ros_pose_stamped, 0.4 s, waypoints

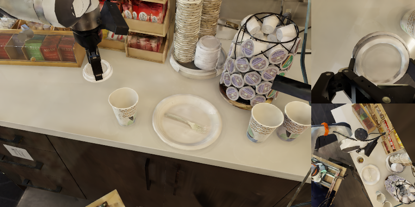R 387 396 156, -1 2 -100, -19 -98 -1, 82. Camera 252 -195 691, 32 55 -77, 86 -51 -1
pose: {position: {x: 0.3867, y: 0.3962, z: 0.1558}, orientation: {x: -0.995, y: 0.097, z: 0.008, w: 0.007}}
gripper: {position: 0.0820}

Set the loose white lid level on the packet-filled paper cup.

pose: {position: {x: 0.3800, y: 0.3152, z: 0.1521}, orientation: {x: -0.996, y: 0.089, z: 0.002, w: -0.002}}
gripper: {position: 0.0655}
